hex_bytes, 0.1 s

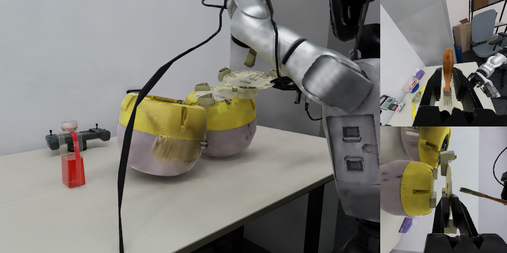R 246 73 934, -100 1 5, -3 -96 -28, 4. L 202 -115 927, 60 20 78, 72 29 -63, 18. Camera 319, 0 21 98, 100 0 0

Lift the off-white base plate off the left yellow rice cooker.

7FB7FD7FD7FE7FC7F8FFF800800800800800800FFF
